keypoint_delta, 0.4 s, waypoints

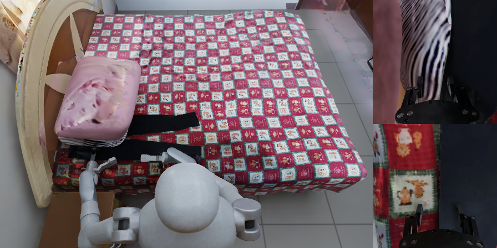R -170 1380 485, -36 90 25, 2 -26 97, 58. L -572 1344 562, -11 36 93, -4 93 -37, 43. Camera 1393, 0 88 48, 100 0 0

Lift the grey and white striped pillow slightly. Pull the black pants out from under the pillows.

R498506502500490539499511461 L501506504502462515498543484
